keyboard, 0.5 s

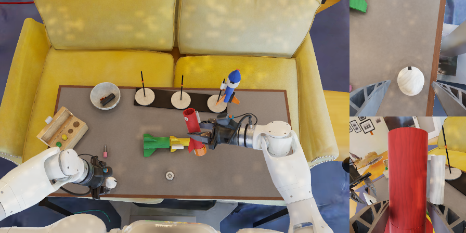R 84 1058 418, -91 34 24, 37 38 85, 42. L -225 1192 270, 34 94 5, 12 1 -99, 56. Camera 1459, 2 91 41, 100 -2 0

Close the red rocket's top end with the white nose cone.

R> x42 L> d4 f10 w1 x3
